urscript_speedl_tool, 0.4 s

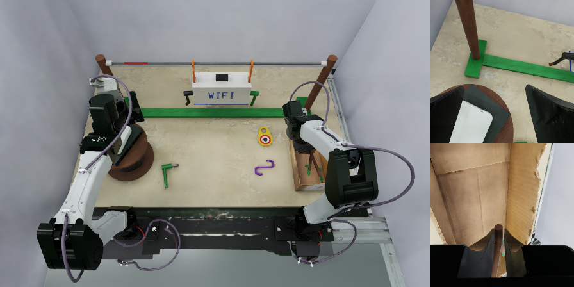R 368 883 454, 53 81 27, 84 -55 0, 11. L -299 722 522, -11 39 92, 99 -8 15, 88. Camera 957, 1 88 48, 100 -1 0

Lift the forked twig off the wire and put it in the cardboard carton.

speedl(in_tool([0.003, 0.000, -0.002, 0.00, 0.01, 0.01]), a=5) # right
rq_move(148) # right
speedl(in_tool([-0.005, 0.014, 0.007, -0.05, -0.02, 0.00]), a=5) # left
rq_move(22) # left
